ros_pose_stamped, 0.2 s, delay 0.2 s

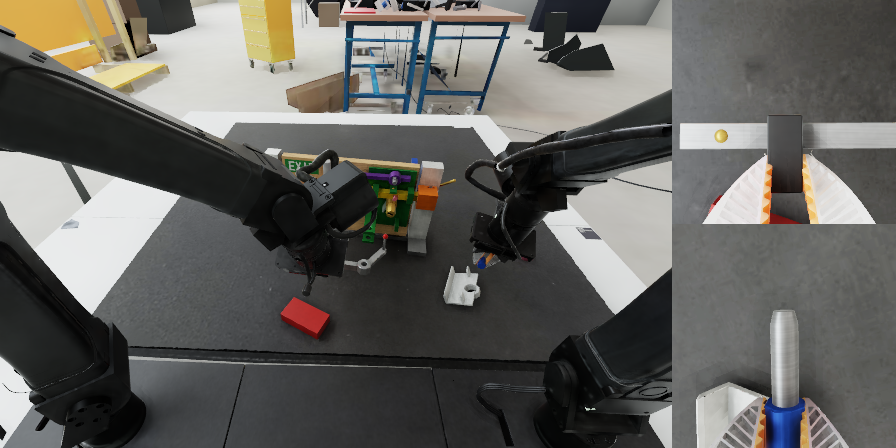R 283 -282 56, 20 3 -98, -37 -92 -11, 15. L 234 34 93, 49 -7 -87, -16 -99 -1, 13. Camera -123 -2 487, 76 2 -65, 2 -100 0
right_pose: {position: {x: 0.2834, y: -0.2818, z: 0.0559}, orientation: {x: -0.976, y: 0.191, z: -0.097, w: 0.035}}
right_gripper: {position: 0.0145}
left_pose: {position: {x: 0.2342, y: 0.0340, z: 0.0933}, orientation: {x: 0.963, y: -0.080, z: 0.255, w: 0.018}}
left_gripper: {position: 0.0126}

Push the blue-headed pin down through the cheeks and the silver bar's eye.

right_pose: {position: {x: 0.2482, y: -0.1917, z: 0.0819}, orientation: {x: -0.927, y: 0.358, z: -0.107, w: 0.034}}
right_gripper: {position: 0.0000}
left_pose: {position: {x: 0.2343, y: 0.0342, z: 0.0932}, orientation: {x: 0.964, y: -0.080, z: 0.254, w: 0.018}}
left_gripper: {position: 0.0000}
